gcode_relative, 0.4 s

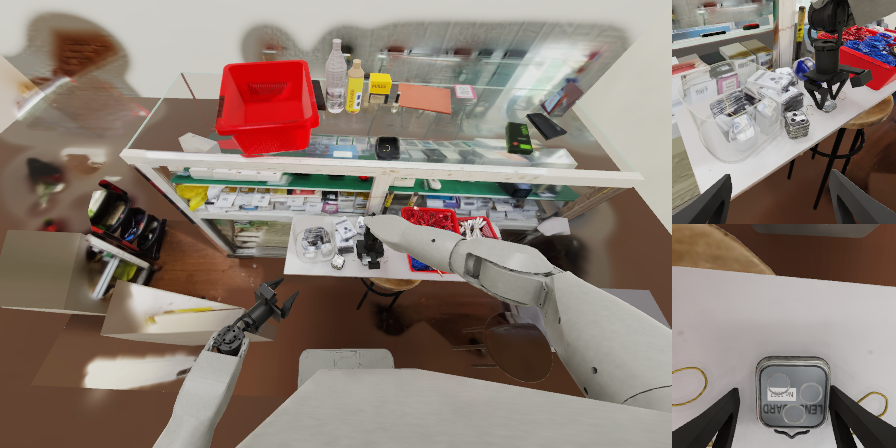R 518 -84 13, -22 -3 -98, -5 100 -2, 60. L 347 208 200, 74 -58 -34, -61 -79 0, 66. Base. Head 0 60. Camera 160 59 930, 50 0 -87, 0 -100 0

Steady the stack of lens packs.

T1 G91 G1 X-1.4 Y4.7 Z1.9 A0.4 B-0.1 C0.1 S54.7
T2 G91 G1 X0.0 Y0.0 Z0.0 A0.0 B0.0 C0.0 S65.7
